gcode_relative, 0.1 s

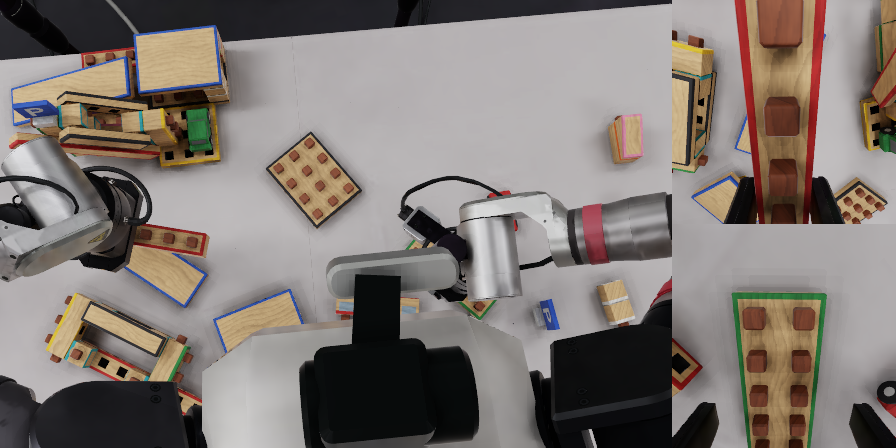R 180 -177 51, 1 0 -100, 69 -72 1, 88. L 264 296 173, 0 0 -100, 97 -26 0, 31. Camera 82 21 1224, 15 -2 -99, -10 -100 0

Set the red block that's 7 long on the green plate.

T1 G91 G1 X-0.2 Y0.5 Z-6.0 A0.0 B0.0 C0.0 S88.0
T2 G91 G1 X0.0 Y0.0 Z0.0 A0.0 B0.0 C0.0 S0.0
